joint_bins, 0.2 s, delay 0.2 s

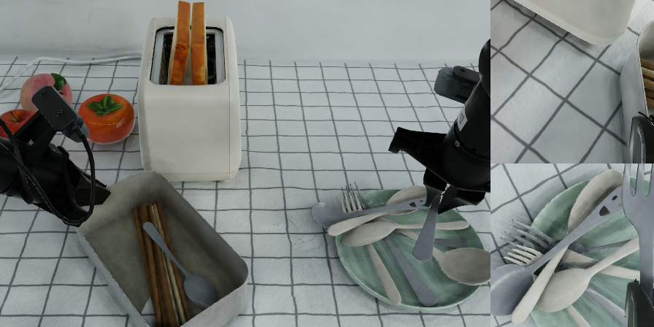R joints 15 106 -79 -6 51 47, 405 -199 104, 27 -1 -96, -42 -90 -11, 8. L joints 4 115 -69 -65 39 104, 452 199 56, 41 -53 -74, -79 -62 1, 2. Camera 12 30 520, 73 -2 -68, -1 -100 2

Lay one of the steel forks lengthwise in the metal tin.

120 120 137 148 123 53 0 128 128 128 128 128 128 0
